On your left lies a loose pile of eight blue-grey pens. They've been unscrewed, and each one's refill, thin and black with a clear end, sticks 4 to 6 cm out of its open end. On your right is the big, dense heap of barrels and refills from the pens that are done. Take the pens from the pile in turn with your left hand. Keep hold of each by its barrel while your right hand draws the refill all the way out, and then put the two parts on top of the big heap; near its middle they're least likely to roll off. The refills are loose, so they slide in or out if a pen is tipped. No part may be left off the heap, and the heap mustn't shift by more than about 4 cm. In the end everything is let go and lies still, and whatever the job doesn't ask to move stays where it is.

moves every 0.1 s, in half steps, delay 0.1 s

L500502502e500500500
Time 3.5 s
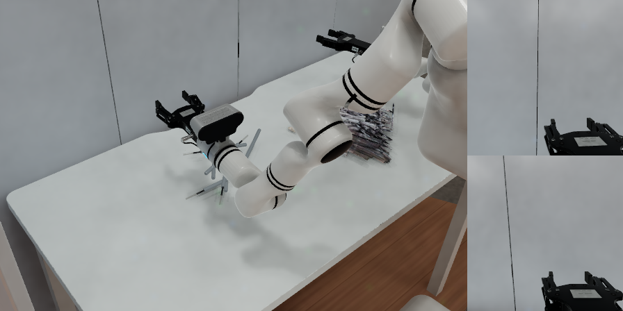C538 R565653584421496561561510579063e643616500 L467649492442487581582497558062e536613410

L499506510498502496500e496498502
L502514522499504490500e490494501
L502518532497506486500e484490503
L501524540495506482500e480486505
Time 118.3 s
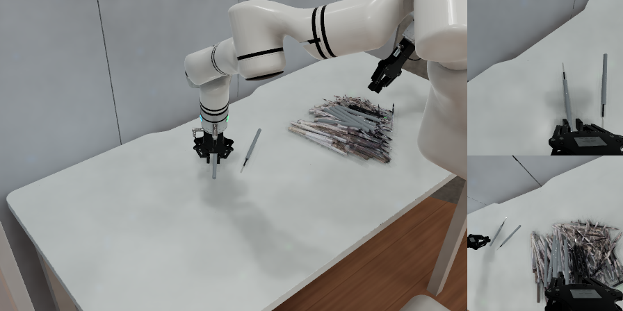C538 R592669535448583483566552554026e679583523 L490690488496594534600504500019e512583419

L507508513
L507508511
L505510510
L505508508
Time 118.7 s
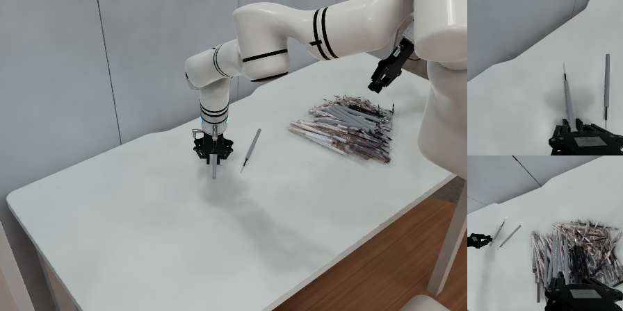C538 R592669535448583483566552554026e679583523 L490692490496594534600504500019e514585421

L507510509
L505512508
L508510507
L508506507
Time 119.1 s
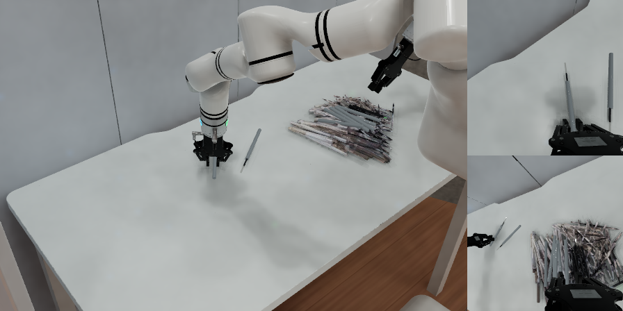C538 R592669535448583483566552554026e679583523 L490694490496594534600504500019e516587423

L504504506
L504504506498500498493
L506504506498500498493
L509504509500500498495
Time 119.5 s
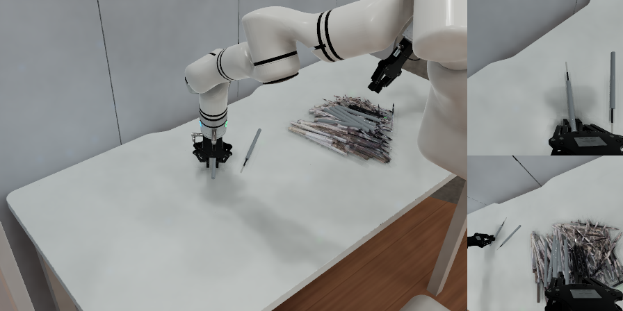C538 R592669535448583483566552554026e679583523 L490695490496594533600504500015e518588425

L508504507
L506502504
L506502504
L506504504
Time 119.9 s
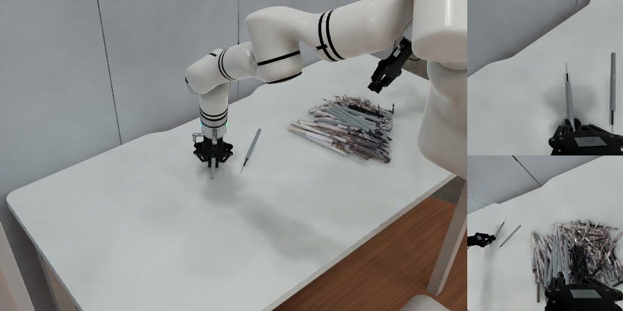C538 R592669535448583483566552554026e679583523 L490695491497594534600504500012e519589427

L500500500
L500500500
hold
L504498502
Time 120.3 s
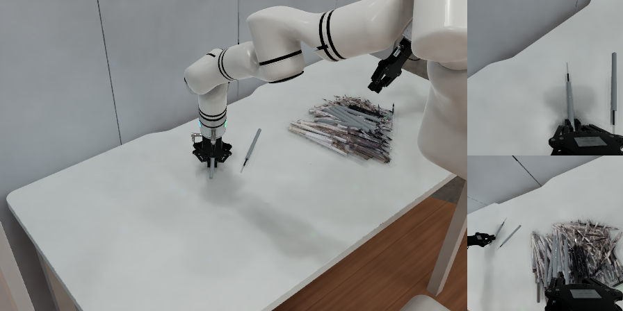C538 R592669535448583483566552554026e679583523 L489695491496594534600504500011e520589427

L506498502
L502500502500500500489
L496500498500500502489
L502500502500500500493
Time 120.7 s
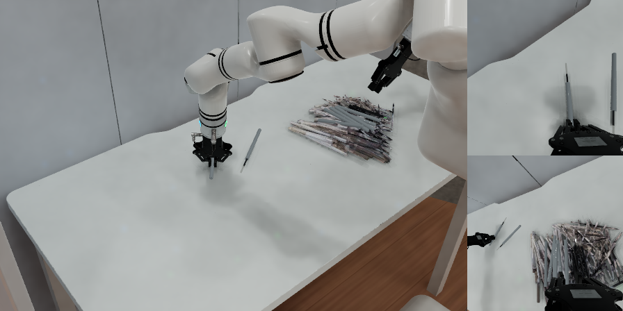C538 R592669535448583483566552554026e679583523 L490695492497594534600504500008e520589427

L500500500500500500493
L502500502500500500493
L504500502
hold
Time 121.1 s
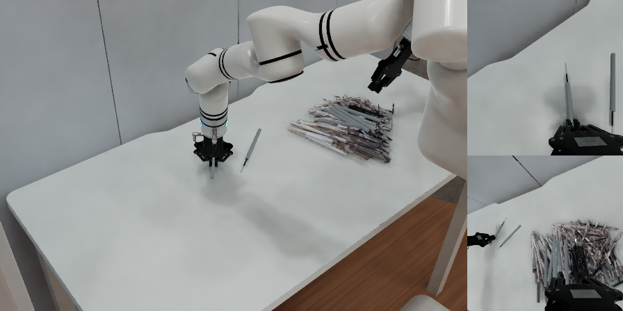C538 R592669535448583483566552554026e679583523 L490695492497594534600504500008e519588427

hold
L500488500
L502474500
L500456500500496500493
L500446498500492498493
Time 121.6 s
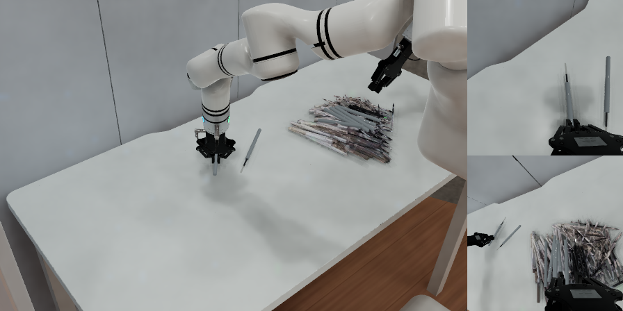C538 R592669535448583483566552554026e679583523 L492691492498594533600502502008e516585424

L516442501502492496493
L528444500500490494493
L540452503500490494493
L548460507500488494493
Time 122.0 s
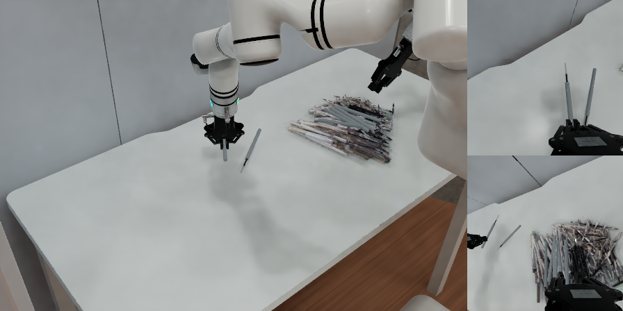C538 R592669535448583483566552554026e679583523 L499680492500594534599497511008e510577420

L557470510502490494493
L559474512502490494493
R494500496500502502500 L561480510502490494493
R487498491 L563482513502492494494
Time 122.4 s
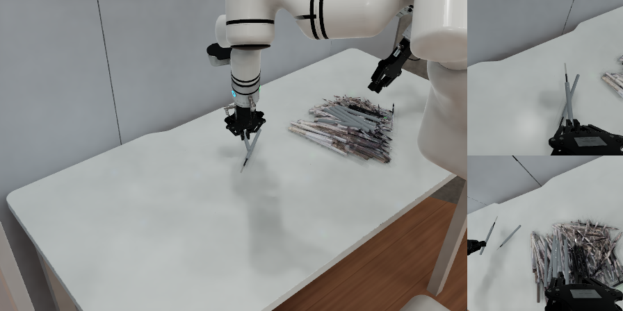C538 R592669535447583483566553554026e679583523 L512676494502594535597490521008e508571420

R479500486 L565488511502492494493
R473500482502502502500 L565488513504490494493
R467496480 L567490511505490492494
R468498478 L569492513503490492494
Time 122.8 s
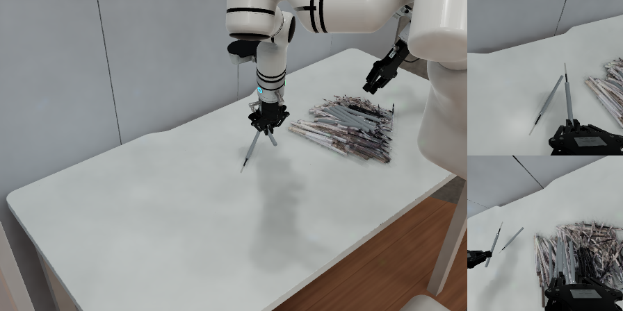C538 R587669532446583485566553553026e678584524 L526673496504593537594484529008e509569422

R463498479502502502500 L571496511503492492494
R462496477 L573498511502492494494
R464496477 L572500507502490494494
R463496479502500502500 L576500509505492492494e513528513
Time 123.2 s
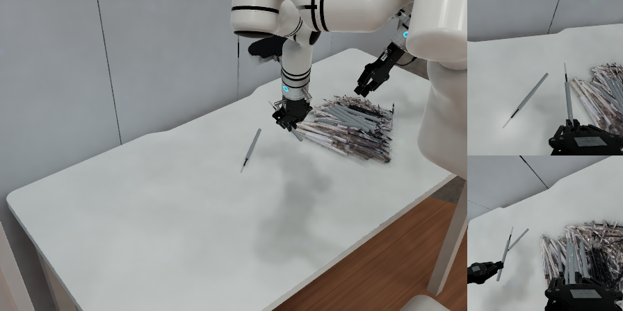C538 R581668529445583486567553552026e676584525 L538673498505592539591479537008e511570425

R464498477502502502500 L576500509505492492494e515534513
R464498475 L574502507503490492494
R464496477502500502500 L576502507505490492494
R463496479 L574502509505492492494
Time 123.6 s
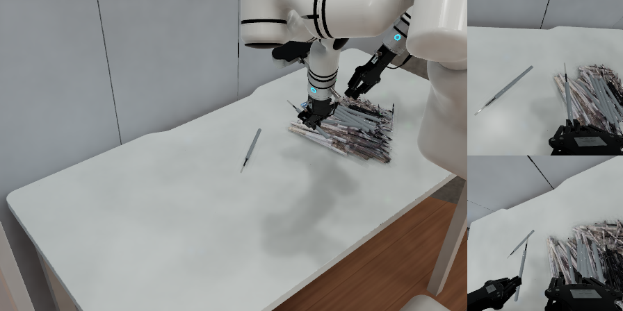C538 R574668525444582489568553551026e671585526 L554672500507590543585472545008e515577429

R477498484 L548502503502496496494
R481498487500500502500 L540500503502496496494
R481500487 L542500505502494496494
R479500484500502500500 L546502503502494494494
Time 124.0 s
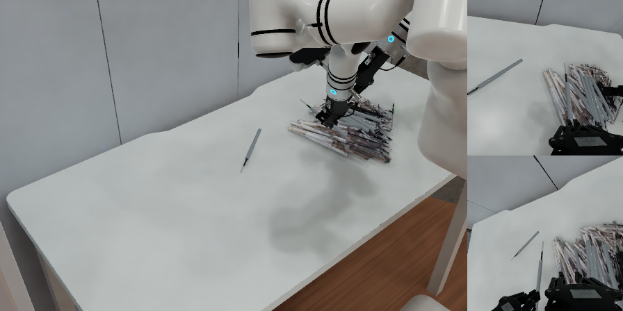C538 R570668523443582489568554550026e668585526 L563673501507589545582469549008e518581431

R485498487 L532502502
R487498489 L526500502502496498494
R487500491 L524500504502494496494
R487500491502500502500 L524500502
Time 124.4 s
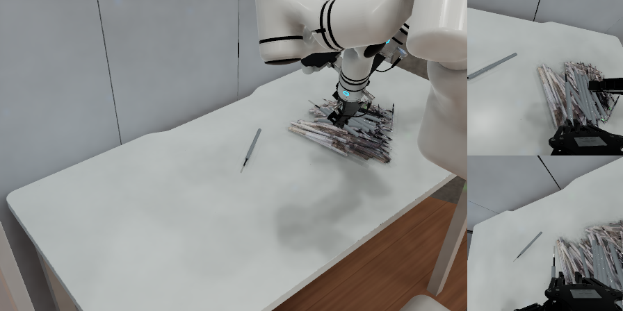C538 R567667521443582490568554550026e666586526 L569673502508588546579466551008e521585433

R490502493e494512496 L518500501502496498494
R491502489 L516500501502496498493
R489500489 L520500501502496496494
R487500489500502500500 L516500501502494496493
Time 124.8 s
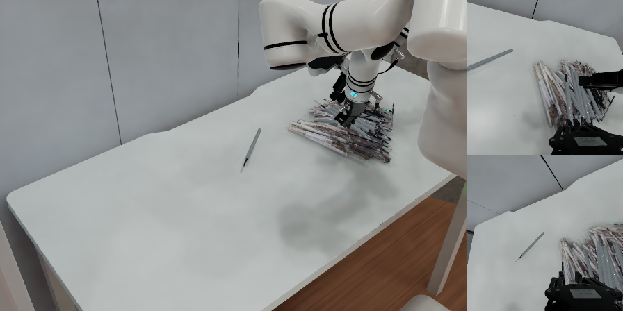C538 R565667520442581491568554550026e665587526 L571673503508587548577464553008e523587433

R489498491 L514500501
R495500492 L508500501
hold
hold
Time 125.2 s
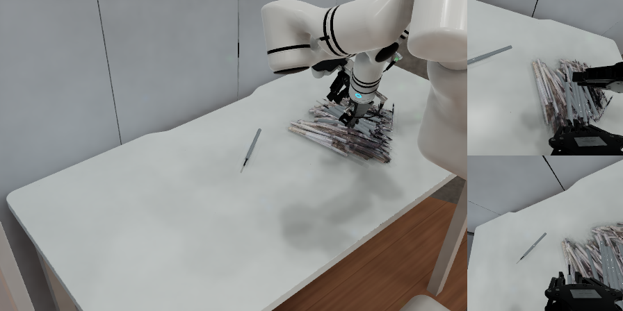C538 R563667519442581492568554550026e663588526 L573673503508587548576463554008e524589433

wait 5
R491510507
R483518517
R475524516
R473526512
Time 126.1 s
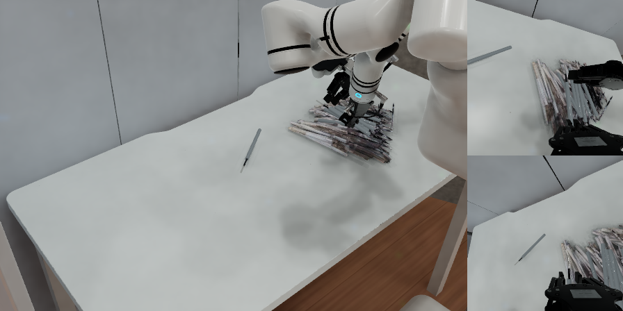C538 R561670522443581492568553550026e660589526 L573673503508587548576463554008e524589433

R478524504498500500489
R482520501498500500489
R488510497498500500478
R496504498500500500484
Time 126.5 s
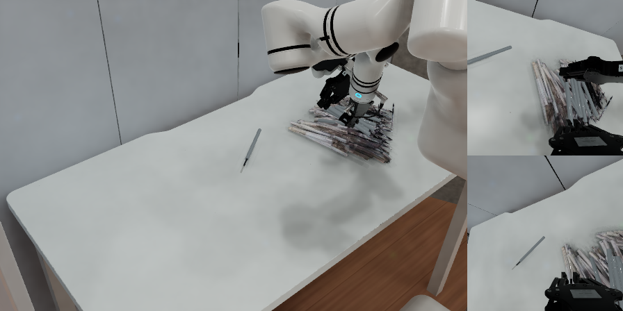C538 R557674522443582491568553550007e656591525 L573673503508587548576463554008e524589433

R498500500500500500494
hold
R491500511
R482500523
